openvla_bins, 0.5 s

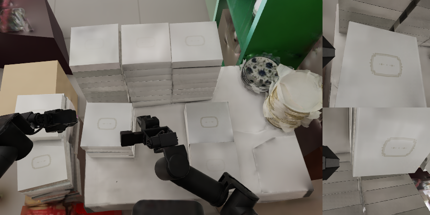R -80 47 1114, -40 -31 86, 3 -94 -33, 0. L -347 53 1106, 38 4 92, 13 99 -10, 0. Camera 1232, -1 -44 -90

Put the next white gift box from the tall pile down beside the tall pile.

124 129 129 128 129 130 0 124 128 130 128 129 130 1
